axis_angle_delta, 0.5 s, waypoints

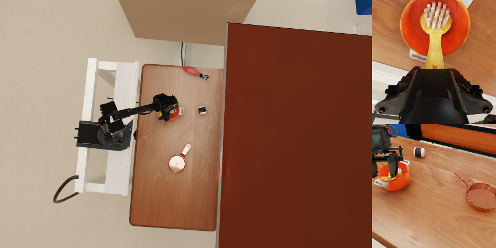R 209 108 77, -37 -20 -90, 47 -88 1, 39. Camera 328 -37 1300, 0 8 -100, 100 6 0

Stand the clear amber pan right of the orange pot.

position: 4.2 -3.1 4.7; rotation: 0.34 -0.47 0.82 4.3; gripper: 4.6
